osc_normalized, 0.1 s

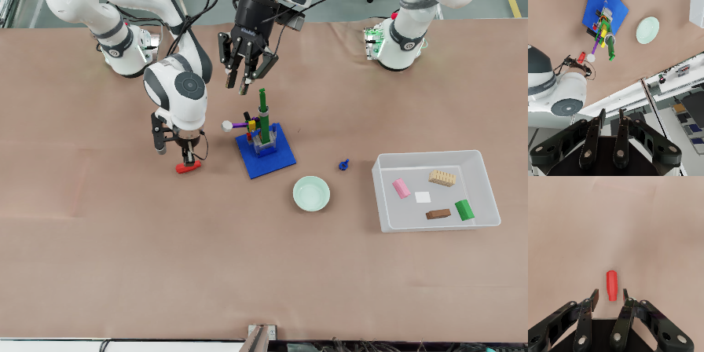R 452 -239 92, 8 -27 -96, -97 -26 -1, 49. L 462 -28 469, 62 -33 -71, 55 83 9, 28. Camera 871 50 1022, -35 -4 -94, 0 100 -4

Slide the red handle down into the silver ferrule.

[0.005, -0.001, -0.008, 0.002, 0.003, -0.001, -0.15, 0.000, 0.000, 0.000, 0.000, 0.000, 0.000, 0.34]
